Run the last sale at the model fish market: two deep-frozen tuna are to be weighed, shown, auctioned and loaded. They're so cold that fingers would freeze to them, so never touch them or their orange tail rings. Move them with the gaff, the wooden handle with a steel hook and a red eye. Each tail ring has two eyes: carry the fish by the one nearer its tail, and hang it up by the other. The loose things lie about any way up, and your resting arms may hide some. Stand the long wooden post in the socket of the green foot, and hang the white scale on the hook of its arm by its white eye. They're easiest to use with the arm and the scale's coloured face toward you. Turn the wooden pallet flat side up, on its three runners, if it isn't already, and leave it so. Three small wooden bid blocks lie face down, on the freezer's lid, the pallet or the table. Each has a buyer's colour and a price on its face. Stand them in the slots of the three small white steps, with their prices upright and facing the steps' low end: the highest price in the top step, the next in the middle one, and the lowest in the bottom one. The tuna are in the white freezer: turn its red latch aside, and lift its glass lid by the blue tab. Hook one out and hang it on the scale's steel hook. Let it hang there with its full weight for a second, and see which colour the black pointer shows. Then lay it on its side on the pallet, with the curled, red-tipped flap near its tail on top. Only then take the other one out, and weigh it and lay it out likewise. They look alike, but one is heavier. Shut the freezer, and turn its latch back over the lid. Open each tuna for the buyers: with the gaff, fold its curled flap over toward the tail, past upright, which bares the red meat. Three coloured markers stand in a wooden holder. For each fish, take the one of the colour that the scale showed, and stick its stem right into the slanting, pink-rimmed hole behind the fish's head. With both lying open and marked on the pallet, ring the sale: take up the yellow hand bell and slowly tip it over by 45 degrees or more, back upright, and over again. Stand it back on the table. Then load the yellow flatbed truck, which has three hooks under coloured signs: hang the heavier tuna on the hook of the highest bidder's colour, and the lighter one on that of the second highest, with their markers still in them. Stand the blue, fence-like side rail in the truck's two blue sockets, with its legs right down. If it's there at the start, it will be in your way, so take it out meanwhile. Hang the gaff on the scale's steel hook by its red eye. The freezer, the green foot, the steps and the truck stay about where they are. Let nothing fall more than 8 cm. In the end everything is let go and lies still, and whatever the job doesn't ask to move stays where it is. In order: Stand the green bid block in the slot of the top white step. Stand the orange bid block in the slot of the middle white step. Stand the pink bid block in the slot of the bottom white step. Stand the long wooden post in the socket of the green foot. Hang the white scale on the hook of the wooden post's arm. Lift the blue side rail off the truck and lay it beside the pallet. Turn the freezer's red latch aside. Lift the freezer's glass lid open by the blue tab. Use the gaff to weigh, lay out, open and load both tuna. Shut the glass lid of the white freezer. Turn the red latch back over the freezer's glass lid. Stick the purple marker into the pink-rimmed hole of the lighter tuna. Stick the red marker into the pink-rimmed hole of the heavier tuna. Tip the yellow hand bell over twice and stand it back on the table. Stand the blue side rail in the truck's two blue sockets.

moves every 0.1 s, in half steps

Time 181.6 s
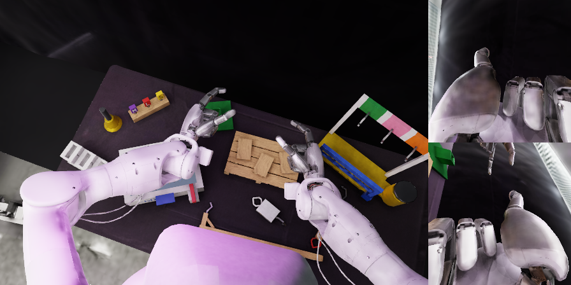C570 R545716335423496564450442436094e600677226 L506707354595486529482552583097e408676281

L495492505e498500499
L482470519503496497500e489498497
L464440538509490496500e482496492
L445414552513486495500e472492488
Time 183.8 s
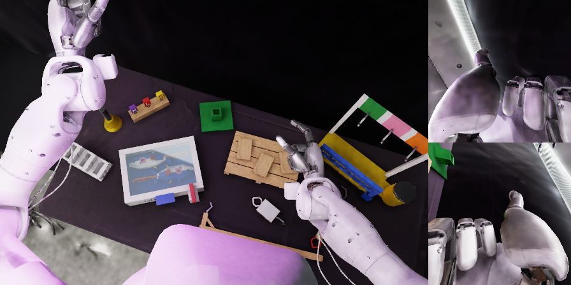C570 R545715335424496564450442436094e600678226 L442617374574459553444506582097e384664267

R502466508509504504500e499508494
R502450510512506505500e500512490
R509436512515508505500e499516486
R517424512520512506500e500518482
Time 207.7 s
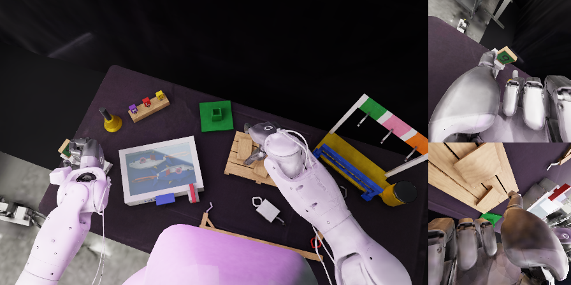C570 R524740333490599496488495401090e579685244 L391728326416534543546502589062e389696214

R490522519507504476500e465506519
R496508507502502491500e487502507
hold
hold
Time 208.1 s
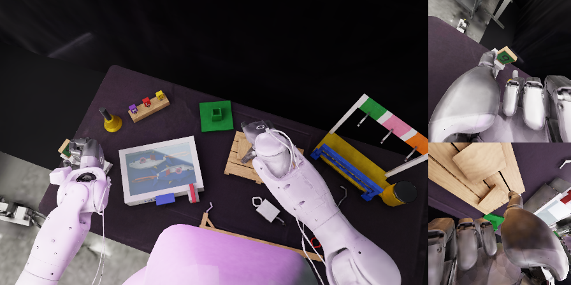C570 R523742334497600498486498401090e575686246 L391728326416534543546502589062e389696214

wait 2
R501510498
R501520498
R500524498
R498524499
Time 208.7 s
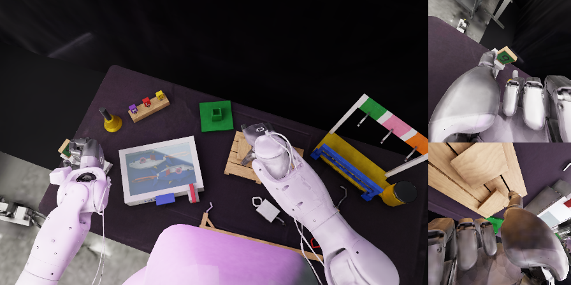C570 R523746334497600498486498401090e574687246 L391728326416534543546502589062e389696214

R500518500
R500510500
R500508500
R498508500
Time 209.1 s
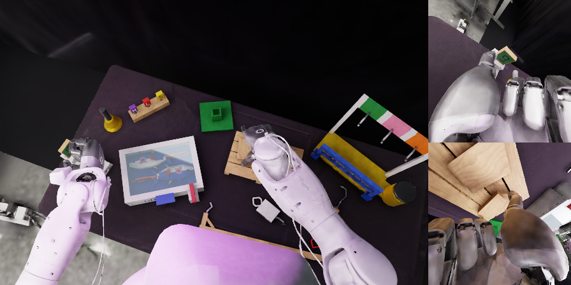C570 R524748334497600498486498401090e574688245 L391728326416534543546502589062e389696214

R498506500
R500504500500498500485
R500502500500498500485
R500502500500500500460
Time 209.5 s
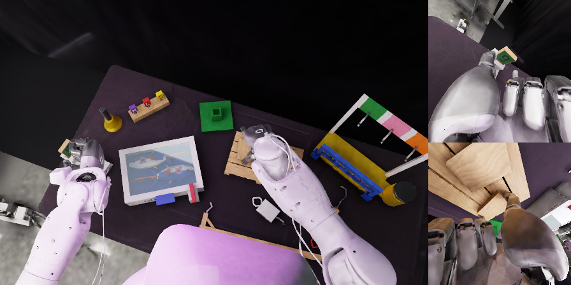C570 R523749334497600498487498401073e574688246 L391728326416534543546502589062e389696214

R500504498500500500460
R501504498500500500460
R501504498500500500460
R501504498500500500460
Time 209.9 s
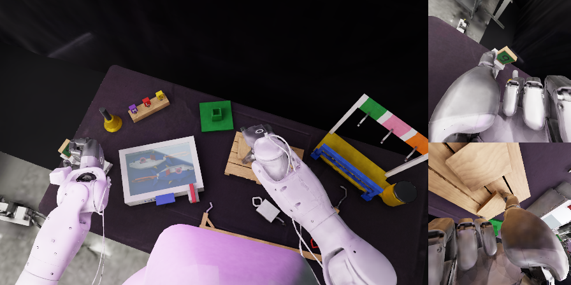C570 R523749334497600499487498401069e574688245 L391728326416534543546502589062e389696214

hold
hold
R501492498
R501480498
R500484500
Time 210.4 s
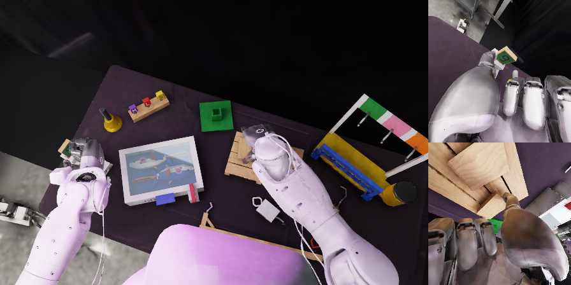C570 R523747334497600499487498401069e575687245 L391728326416534543546502589062e389696214

R500484500
R500476500
R500472502
R500472502
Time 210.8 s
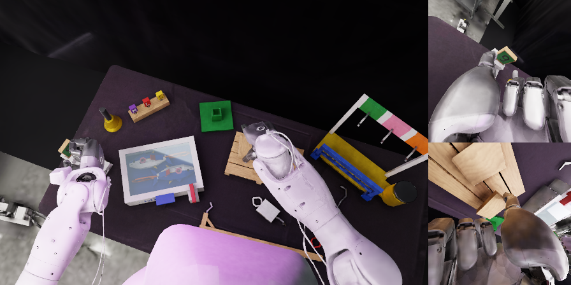C570 R523741334497600498487498401069e576686245 L391728326416534543546502589062e389696214

R500476500
R500488500
Re495508497
Re495508497
